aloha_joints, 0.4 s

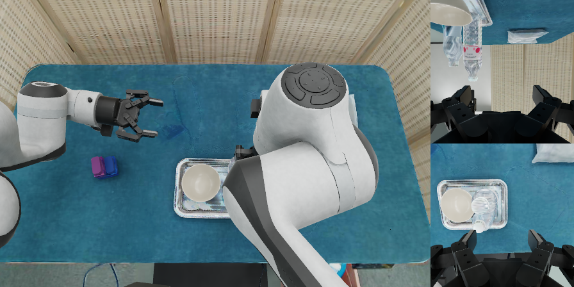R joints 32 -18 -8 -138 -4 121 -23, 411 -74 290, 2 0 -100, 7 -100 0, 72. L joints 25 29 -4 -114 -67 87 -80, 540 207 204, 2 -99 -16, 100 2 0, 85. Camera 226 14 867, 36 4 -93, 11 -99 0
[0.435, 0.513, -0.066, -1.988, -1.165, 1.516, -1.393, 1.00, 0.553, -0.309, -0.139, -2.411, -0.061, 2.118, -0.397, 0.84]

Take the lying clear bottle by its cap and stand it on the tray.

[0.435, 0.511, -0.066, -1.988, -1.165, 1.516, -1.393, 1.00, 0.542, -0.410, -0.146, -2.487, -0.070, 2.082, -0.420, 0.84]
